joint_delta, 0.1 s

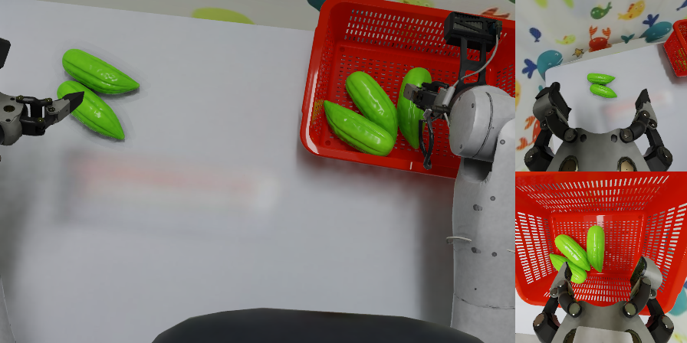R joints -62 -86 86 -91 -84 9 81, 523 -227 115, 47 4 -88, -6 -100 -8, 110. L joints 83 -86 -117 -118 61 -33 -70, 456 339 234, 79 -22 -57, -26 -96 2, 121. Camera 193 22 1033, 20 2 -98, 9 -100 0

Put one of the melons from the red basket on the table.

R578478494638488524503460
